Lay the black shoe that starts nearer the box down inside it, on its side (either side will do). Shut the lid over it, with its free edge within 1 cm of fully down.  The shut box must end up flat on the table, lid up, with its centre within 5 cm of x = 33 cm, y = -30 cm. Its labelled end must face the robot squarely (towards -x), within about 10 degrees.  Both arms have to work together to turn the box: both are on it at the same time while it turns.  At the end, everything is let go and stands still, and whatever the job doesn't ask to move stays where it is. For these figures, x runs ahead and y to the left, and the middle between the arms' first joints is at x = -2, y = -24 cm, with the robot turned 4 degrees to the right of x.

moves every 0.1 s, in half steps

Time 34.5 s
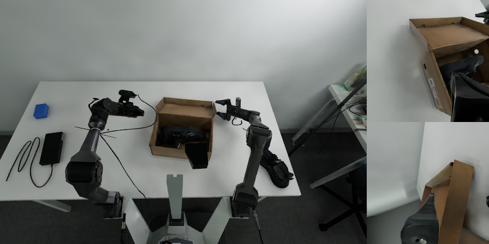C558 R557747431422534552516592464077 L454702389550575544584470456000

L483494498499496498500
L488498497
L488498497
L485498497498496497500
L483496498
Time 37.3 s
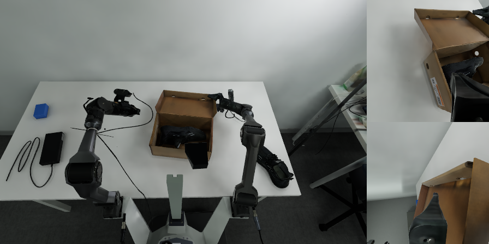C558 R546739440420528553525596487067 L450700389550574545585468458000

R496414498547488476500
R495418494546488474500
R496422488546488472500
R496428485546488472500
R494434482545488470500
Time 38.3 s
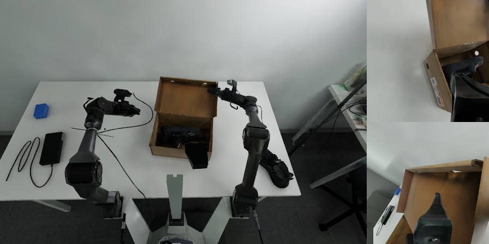C558 R543713436420523556554569548061 L450700389550574545585468458000

R492444463543490467500
R489444460543490467500
R490444455541488465500
R489446450540488467500
R488448446539488465500
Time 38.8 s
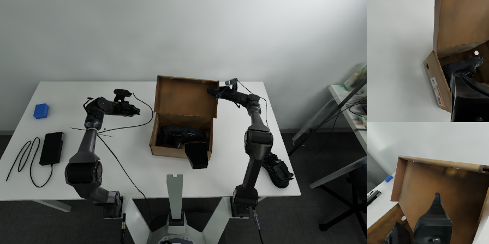C558 R541702428421525556561540568061 L450700389550574545585468458000

R489452440537488463500
R489456433535486463500
R489460427535486463500
R490468422532486460500
R491472416531486458500
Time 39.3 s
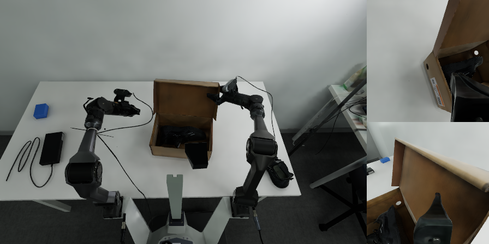C558 R539694417422529555560511579061 L450700389550574545585468458000

R494482411528486458500
R496488407525488458500
R498496436517492469500
R503506435512494470500
R505514428510494467500
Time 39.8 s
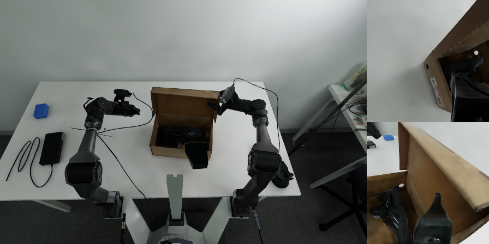C558 R538691399426540554551482584061 L450700389550574545585468458000

R506516432510496470500
R509522430507496469510
R512530427505498471510
R514536426504500472506
R518544428500502474510
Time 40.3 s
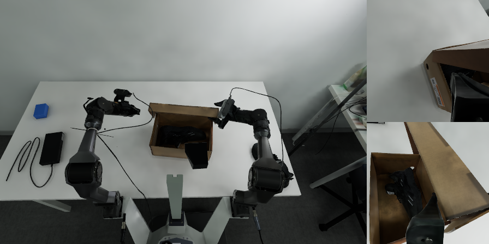C558 R538694385430550551542471586070 L450700389550574545585468458000

R522548430497504480509
R523552432497504482505
R525560438491506489507
R525566440487508493507
R524568446483510498500
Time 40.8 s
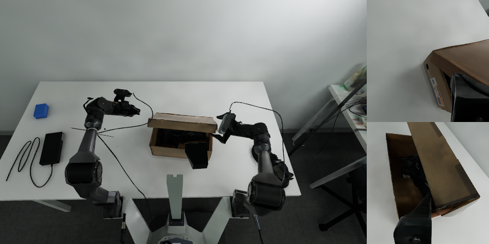C558 R541706369436559549541472587085 L450700389550574545585468458000

R524572449481514502507
R523574452478516507507
R520570457478514507500
R516570462475518514506
R513572467475522517505
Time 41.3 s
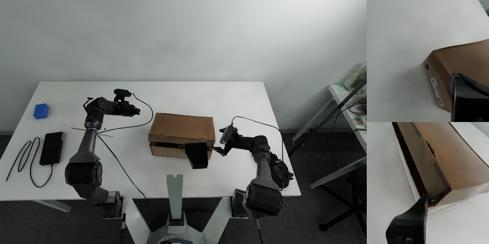C558 R545721360437563544549489586095 L450700389550574545585468458000

R509558475479520516500
R514552479480522513500 L501500502
R522552480479526512500 L502500503
R535528473482528503500 L516512523499502506500
R544502468488526494500 L527522542497504510500
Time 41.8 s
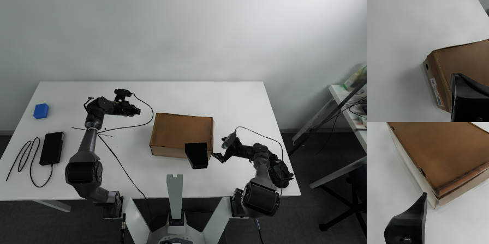C558 R547729355437564545560502580096 L451700389550574545585468458000

R534486471492518486493 L539534561497504515500
R517486469491508482493 L542542571498504517500
R508486474488502479500 L546546573499504518500
R505492481491502485500 L532532554501502514500
R495494484492498483485 L533534553501500514500
